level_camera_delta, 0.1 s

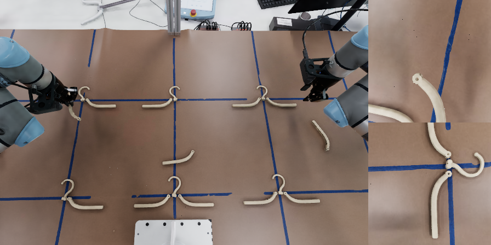R 496 692 389, 0 100 0, 1 0 100, 45. L -425 708 346, -1 100 5, -97 0 -23, 11. Camera 798, 2 93 36, 100 -2 0

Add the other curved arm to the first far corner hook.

R500500500500500500499 L477512507500468500489
